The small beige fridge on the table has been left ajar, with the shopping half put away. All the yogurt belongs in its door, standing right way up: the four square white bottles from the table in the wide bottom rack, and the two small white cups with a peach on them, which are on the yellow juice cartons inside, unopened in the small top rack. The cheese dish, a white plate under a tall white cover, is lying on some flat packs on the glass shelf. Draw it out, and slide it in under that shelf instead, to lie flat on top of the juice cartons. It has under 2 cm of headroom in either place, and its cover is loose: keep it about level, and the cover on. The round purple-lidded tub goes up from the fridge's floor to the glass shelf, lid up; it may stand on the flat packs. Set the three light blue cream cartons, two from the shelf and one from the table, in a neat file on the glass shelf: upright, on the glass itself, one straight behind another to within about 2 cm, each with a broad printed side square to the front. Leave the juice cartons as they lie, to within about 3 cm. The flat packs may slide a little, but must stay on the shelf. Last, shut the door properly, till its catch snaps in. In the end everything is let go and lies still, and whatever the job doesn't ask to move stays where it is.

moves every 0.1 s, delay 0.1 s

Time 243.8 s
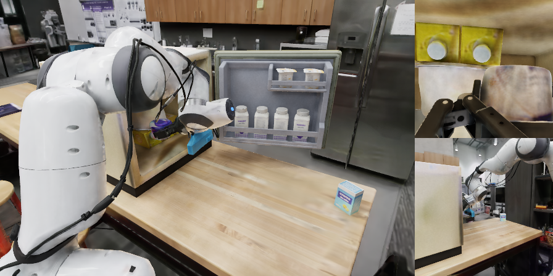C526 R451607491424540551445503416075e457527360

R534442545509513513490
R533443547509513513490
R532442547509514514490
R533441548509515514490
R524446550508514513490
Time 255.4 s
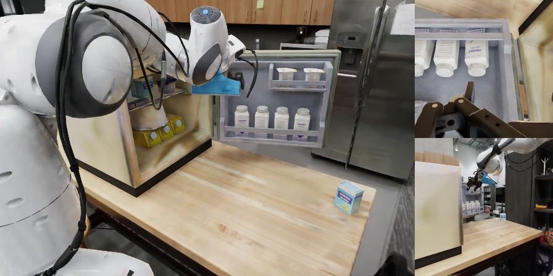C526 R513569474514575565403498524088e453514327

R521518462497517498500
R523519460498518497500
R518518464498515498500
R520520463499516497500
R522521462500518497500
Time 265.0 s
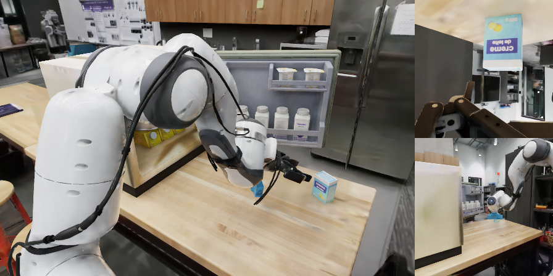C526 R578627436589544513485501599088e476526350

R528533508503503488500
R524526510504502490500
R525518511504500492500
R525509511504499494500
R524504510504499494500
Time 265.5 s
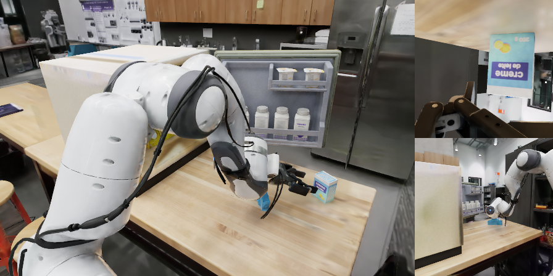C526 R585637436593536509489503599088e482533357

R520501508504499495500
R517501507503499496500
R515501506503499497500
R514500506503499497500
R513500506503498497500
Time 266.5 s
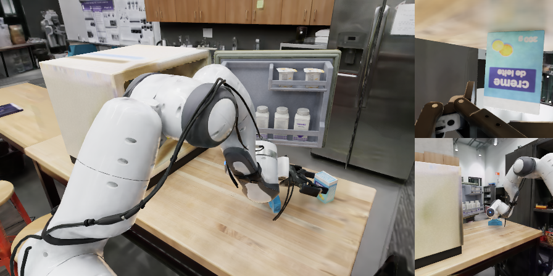C526 R595640438594532509490502599088e487539361

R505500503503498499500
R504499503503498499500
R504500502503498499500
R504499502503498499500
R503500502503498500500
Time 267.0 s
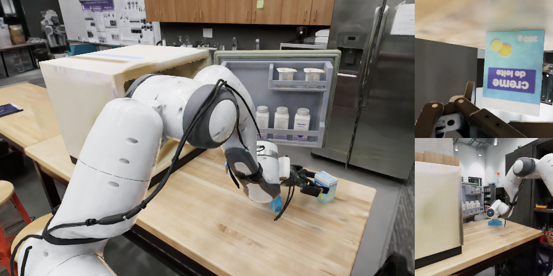C526 R596639439595531509490502599088e487540361

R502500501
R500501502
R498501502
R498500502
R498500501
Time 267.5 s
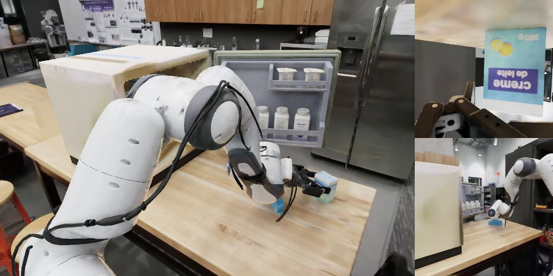C526 R596639439594531511488499599088e488540360

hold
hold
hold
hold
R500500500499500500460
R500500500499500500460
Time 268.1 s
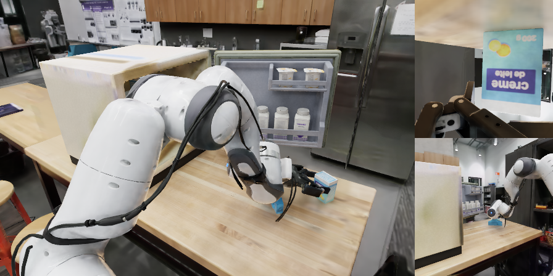C526 R596640439594531512488499599088e488540360

R500500500499500500460
R500500500499500500460
R500500500499500500460
R500500500499500500460
R500500500499500500460
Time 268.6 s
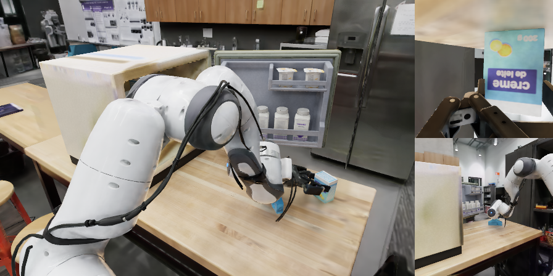C526 R596640439594531512488499599065e488540360

R500500500499500500460
hold
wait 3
R500486499
R500472499
R495451501500500502490
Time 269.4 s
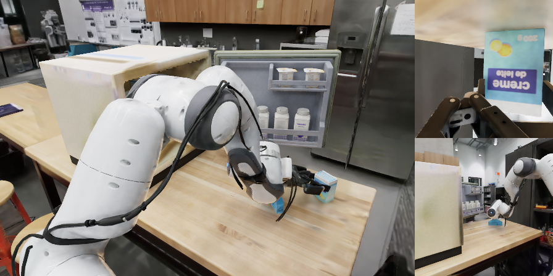C526 R596639439594531512487501599065e488539360

R491431503500500503490
R475425509499497509490
R460427515498495515490
R446436519496493519490
R439444519495492521490
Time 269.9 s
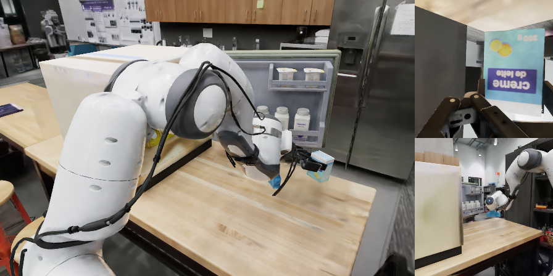C526 R591620446590542515483501599065e482531354

R435451518494490522490
R435456516494489522490
R436457513494486520490
R437458512494483518490
R438459509494481514490
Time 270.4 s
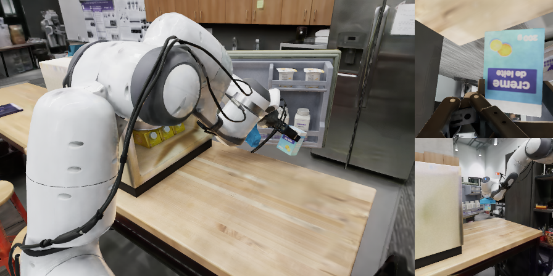C526 R569601459572566524468500595065e472523346

R440461507495479512490
R442465504496477509490
R445468502497476507490
R449471499497476505490
R451473498498476504490
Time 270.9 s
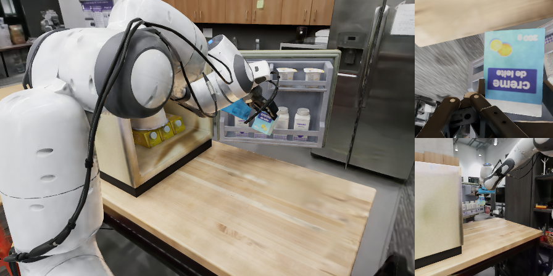C526 R550587467554575539443498582065e464518340

R452475497498476503490
R453476497499475502490
R453478498501475501490
R452480500502475501490
R451482502504475500490
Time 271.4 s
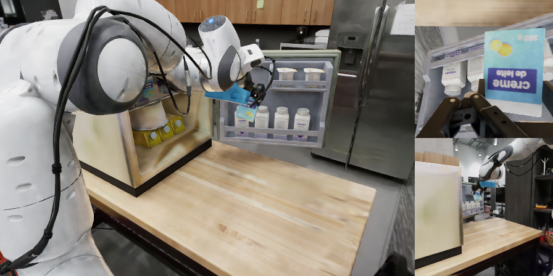C526 R535576471535577554419496559065e457515335

R450484504505475501490
R450486505507476501490
R451487505508476501490
R451489506509477501490
R451490507510477502490
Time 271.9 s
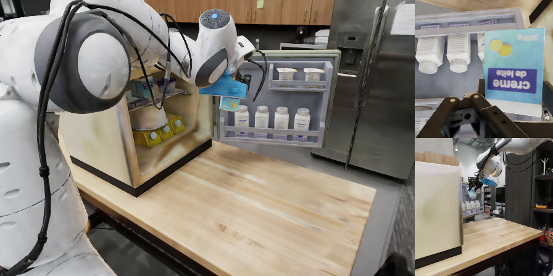C526 R518568476514570570404493526065e452514331

R450492508511477502490
R449493509512477503490
R448494510513477503490
R448494512515477504490
R449494514516478504490
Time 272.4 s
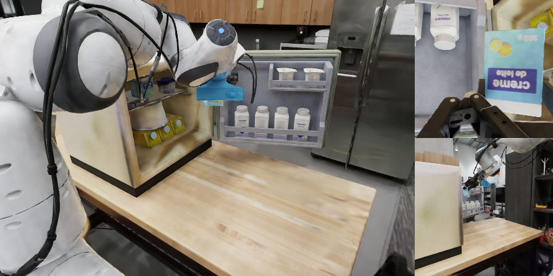C526 R504565482495559580400492499065e451514331

R450494515517478505490
R452495517518479505490
R452496519518479505490
R453496522519479505490
R452494524519479506490
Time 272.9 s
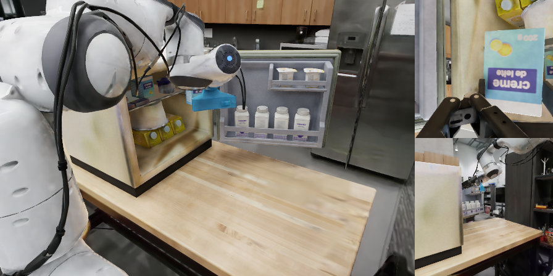C526 R486565488469539587405494469065e452514333

R452493527518481506490
R452493529517483506490
R459492526514486506490
R460493527512489506490
R462492526510491506490
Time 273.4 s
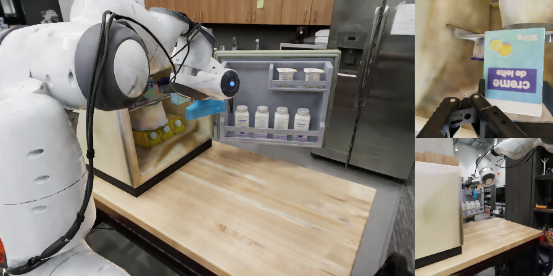C526 R471566496451521584413499450065e455517339

R463492524509493506490
R465492522508493506490
R474492515506495506490
R479492513505496506490
R481492511504497505490
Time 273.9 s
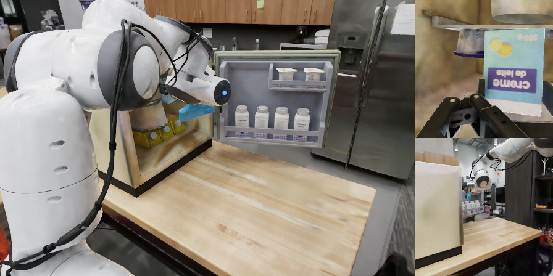C526 R462566502446514583417502445065e457519345

R481491511503497505490
R480491510503497505490
R481492510503498505490
R482493510502498505490
R483494510502498505490
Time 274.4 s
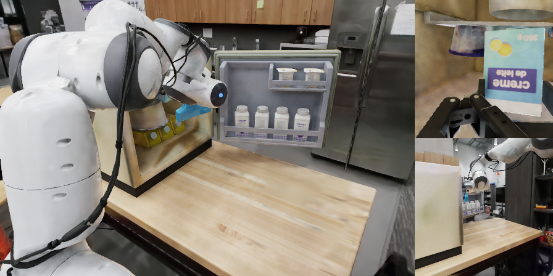C526 R458566505444511582417502444065e457520347

R484494510502498505490
R487493508502499504490
R489493506501499504490
R490493505501499504490
R491492504501499504490
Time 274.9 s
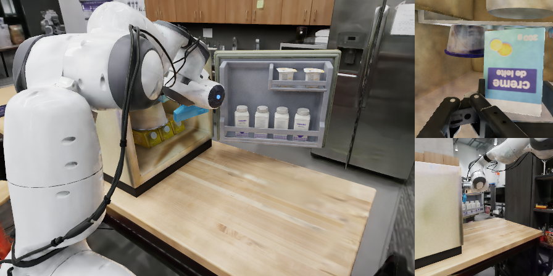C526 R456567507444509582418502443065e458520349

R491492504501499504490
R491493504501499504490
R491494503500499503490
R494496502
R497498501
hold
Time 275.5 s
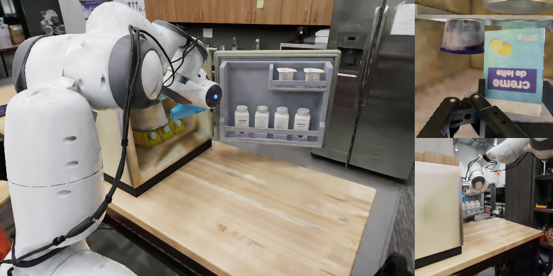C526 R454565508443507582418502443065e457520349

hold
hold
hold
hold
hold
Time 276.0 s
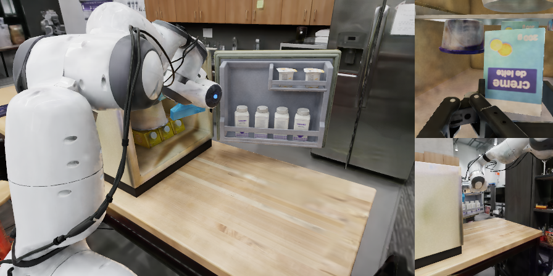C526 R454565508443507582418500443065e457521350

hold
R493500505
R485501512499500499490
R478503518
R476504521497500498490
R479505521497501498490
R484506519497501498490
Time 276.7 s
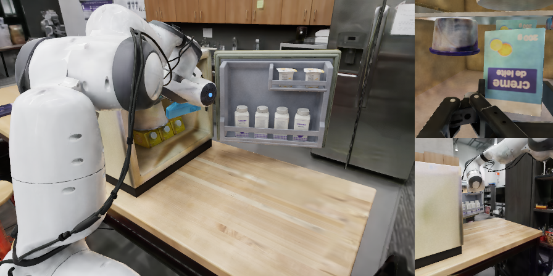C526 R448565511442508581419499442065e457522352

R488506516497501497490
R491506513497501497490
R492506511497501497490
R494506508498501497490
R495508507497501496490
